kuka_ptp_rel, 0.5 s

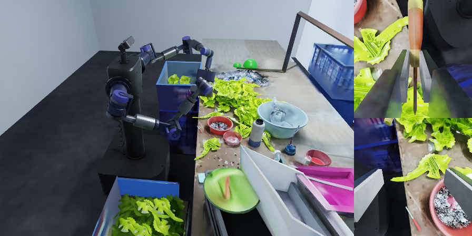R joints 156 -92 -92 -76 42 111 -35, 527 18 256, 12 66 -74, 98 -17 0, 67. L joints -21 43 18 -89 -127 73 62, 522 239 204, -16 -40 -90, -92 38 -1, 10. Camera 494 -1560 1135, -9 82 -56, 99 11 0

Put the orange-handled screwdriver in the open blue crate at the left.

R: GRIP(67.6)
L: PTP_REL {A1 -4.74, A2 -24.33, A3 -0.23, A4 -9.98, A5 2.04, A6 21.80, A7 25.86}
L: GRIP(0.0)
